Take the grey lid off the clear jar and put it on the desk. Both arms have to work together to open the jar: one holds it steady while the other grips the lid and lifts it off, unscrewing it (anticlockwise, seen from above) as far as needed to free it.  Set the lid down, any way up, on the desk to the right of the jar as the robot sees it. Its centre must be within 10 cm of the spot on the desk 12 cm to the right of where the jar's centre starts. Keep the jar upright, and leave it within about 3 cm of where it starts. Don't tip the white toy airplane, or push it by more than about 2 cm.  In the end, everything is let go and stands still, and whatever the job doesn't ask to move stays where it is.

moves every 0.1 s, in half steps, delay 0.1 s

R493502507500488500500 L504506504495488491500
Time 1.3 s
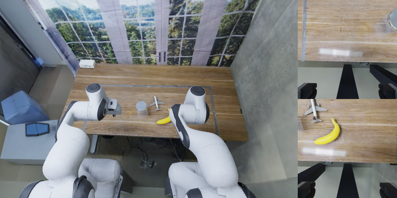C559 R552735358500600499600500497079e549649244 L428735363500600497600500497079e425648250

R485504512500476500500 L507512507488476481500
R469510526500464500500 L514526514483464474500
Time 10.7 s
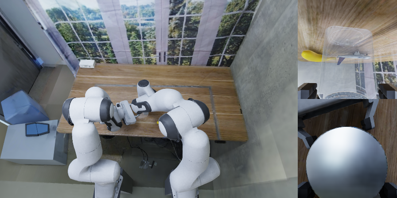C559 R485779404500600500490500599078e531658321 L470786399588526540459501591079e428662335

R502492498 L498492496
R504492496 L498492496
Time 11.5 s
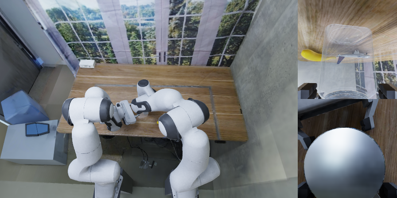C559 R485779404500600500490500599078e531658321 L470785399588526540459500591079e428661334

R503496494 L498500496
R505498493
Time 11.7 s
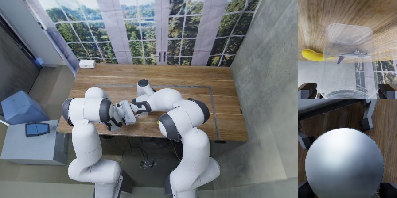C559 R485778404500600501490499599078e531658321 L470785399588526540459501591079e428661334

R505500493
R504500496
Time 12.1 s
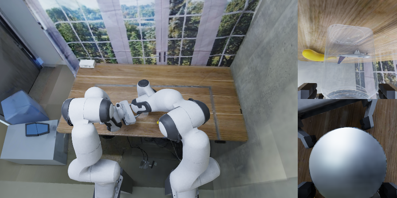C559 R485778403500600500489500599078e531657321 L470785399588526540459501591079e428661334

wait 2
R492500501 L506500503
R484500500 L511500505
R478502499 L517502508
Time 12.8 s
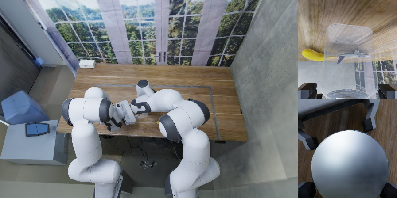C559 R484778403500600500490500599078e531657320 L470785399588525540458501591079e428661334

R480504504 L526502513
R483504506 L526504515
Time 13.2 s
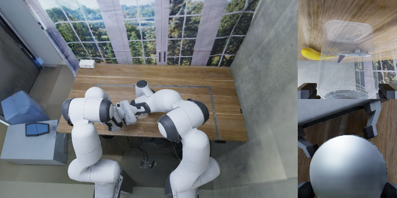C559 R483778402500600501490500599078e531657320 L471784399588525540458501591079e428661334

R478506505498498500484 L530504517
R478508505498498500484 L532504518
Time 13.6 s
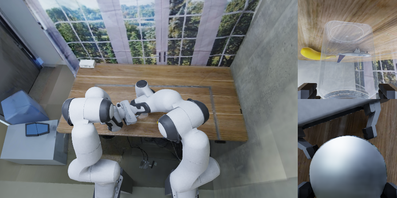C559 R483778402501600501490499599077e531657320 L471784399588525541458501591078e428661334

R472508503498500502486 L530504519500502502494
R472508503 L530504519500502502504
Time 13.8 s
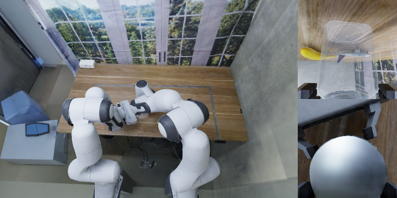C559 R483778402501600501490499599077e531657320 L471784399588525541458501591078e428661334

R472508503 L530504519
R472508503 L530504519
R472508503 L530504519
R472508503 L530504519
R472508503 L530504519
R472508503 L530504519
R472506505498490502490 L530504519500502502506
R472502505498480502490 L530504519
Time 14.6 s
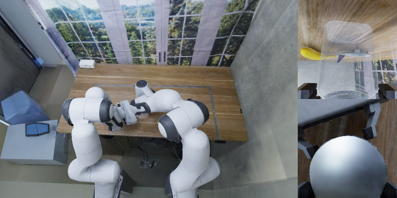C559 R483778402501600501490499599077e531657320 L471784399588525541458501591078e428661334

R473502507498468502490 L530506517
R471504509496458502490 L530506517
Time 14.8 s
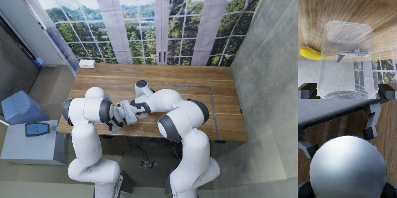C559 R483778403501600501487499599077e531657320 L472784400588525541457501590078e428661334

R469504510496450502490 L530506517
R467506510496446502490 L528506517
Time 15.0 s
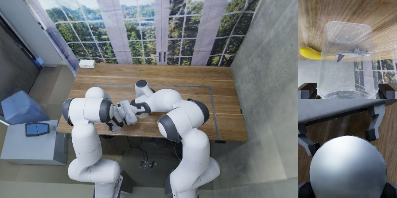C559 R484777403502600501479499598077e531657320 L472784400588524541457501590078e429661334

R465506512496442502490 L526508515
R463506510494438503490 L526508515
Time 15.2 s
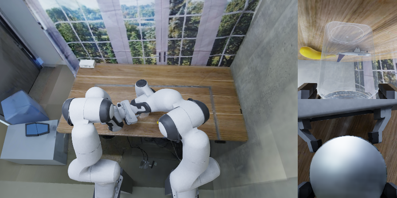C559 R484777404502600502468499595077e531657321 L472784400588524541457500590078e429661334

R463508510495436505490 L526508515
R461508511495436505490 L524508515
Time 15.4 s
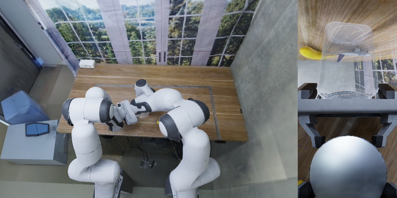C559 R483777405502600502455500590077e532658321 L472784400588524541457500591078e429661334

R463508508495454505490 L524508515
R464508506496470504490 L524508515
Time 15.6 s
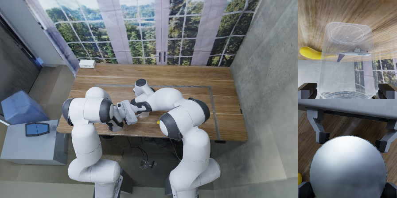C559 R483777405502600502444500583077e532658322 L472784400588524541458500591078e429661334

R466508504496484504490 L524508517
R466508504496488504490 L524508515
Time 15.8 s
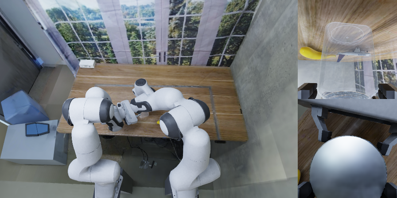C559 R483777405502600502439500579077e532658322 L472784400588524541458500591078e429661334

R466508502496490504490 L524508515
R466508502496490504490 L524508515
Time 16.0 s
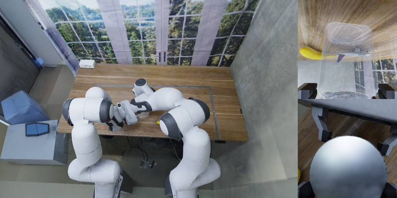C559 R483777405503600502439500579077e532658322 L472784400588524541458500591078e429661334

R466508502496492504490 L524508515
R466508502495492505490 L524508515
R464506504495474505490 L524508515
R462504506495458505490 L524508515
R461504509495444505490 L524508515
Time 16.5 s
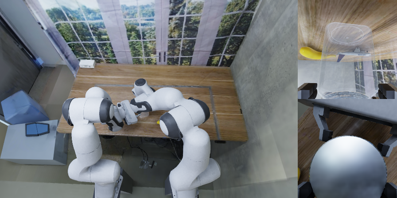C559 R483777406503600502435501576077e532658323 L472784400588524541458500591078e429661334

R459504509495438505490 L524508515
R459504509495436507490 L524508515
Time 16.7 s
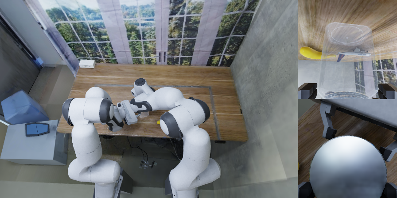C559 R482777406503600501426501568077e533659323 L472784400588524541458500591078e429661334

R459504507495436507490 L522508516
R459506507495436507490 L522508516
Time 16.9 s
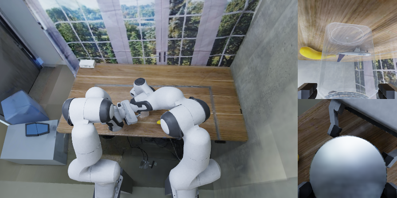C559 R482777407503600501417501556077e533659324 L472784400588524541458500591078e429661334

R459504507496436504490 L522510516
R460504505496436504490 L520510514
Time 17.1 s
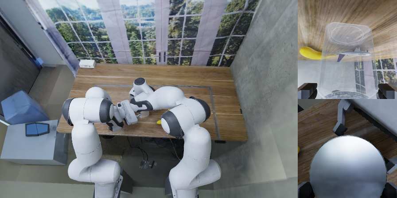C559 R481777407502600501410502543077e534659325 L472784399588524541458500591078e429661334

R460504505495436505490 L518510514
R462506504495436505490 L516510512
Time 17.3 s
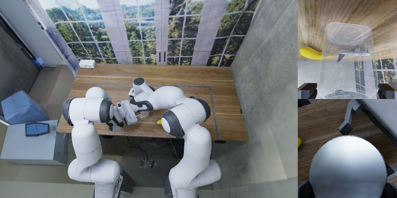C559 R480777407503600502404502529077e534660325 L472784399588524541458499591078e429661334

R466508504495438505490 L516510512
R478514503495456505490 L511510509
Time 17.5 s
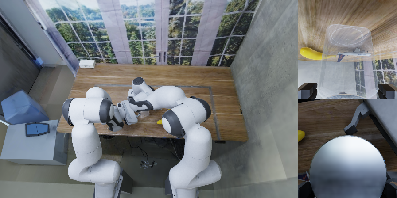C559 R479776407503600502401502513077e535660325 L472784399588525541458499591078e429661334

R488516503495474505490 L507512507
R494518503495486505490 L503512506
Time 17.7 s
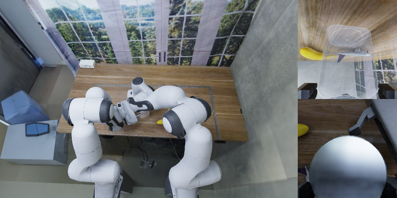C559 R479775407502600502400502503077e535660325 L472784399588525541458500591077e429661334

R498520504495492505490 L500512504
R498516502495494505490 L500512502
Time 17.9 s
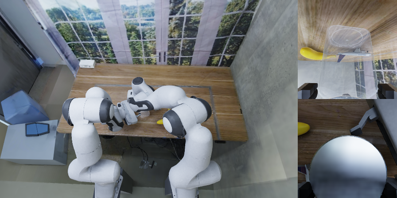C559 R479775407502600502400502501077e535660325 L472784399588525541458500591076e429661334

R498512502495494505490 L498512502
R498504502495494505490 L498512502
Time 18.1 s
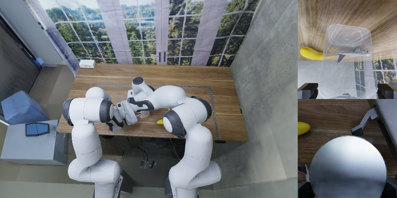C559 R479775407502600502400502500077e536660325 L472784399588525541458500591075e429661334

R496494502495494505490 L498512502
R496486502495496505490 L498512502
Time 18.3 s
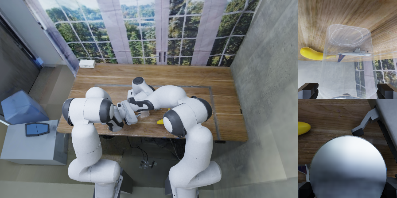C559 R479775407502600502400502500077e536660326 L472784399588525541458500591073e429661334

R494480503496496504490 L500510504
R494474503496496504490 L502510504
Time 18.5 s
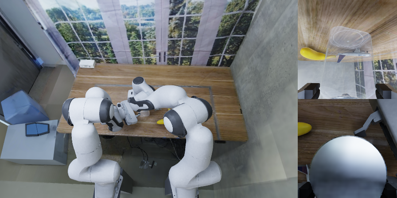C559 R479775407502600501400502500077e536659325 L472784399588525541458500591071e429661334

R493478505496496504490 L502510504
R495478505496496504490 L502510504498502502507
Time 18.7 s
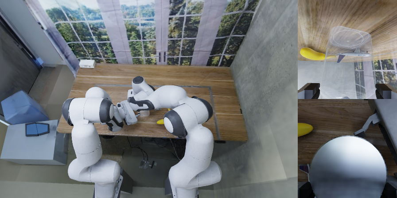C559 R479773407503600502400503499077e536659325 L472784399588525541458500591071e429661334

R495480505497498506490 L502510504498502502507
R495478507497498506490 L502508504498502502505
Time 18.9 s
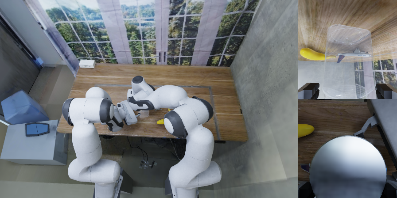C559 R479772407503600502400503499077e536658324 L472785399588525541458500591074e429661334

R495480507495498507490 L504506502
R495486505495498507490
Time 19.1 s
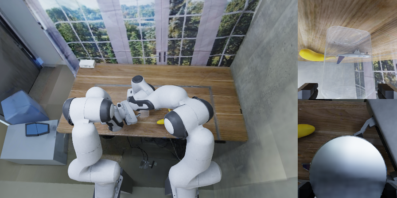C559 R479770407503600502400503499077e537658323 L472786400588525541458500591076e429661335

R493490505495498507490
R493494505495498509490
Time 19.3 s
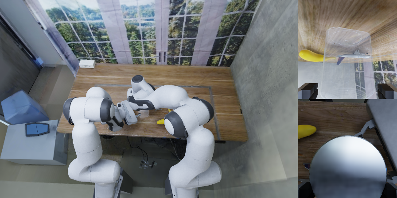C559 R480769407504600502400504499077e537657323 L472786400588526541458500591076e429662335

R493496505495498509490
R493496505495498509490 L500496498
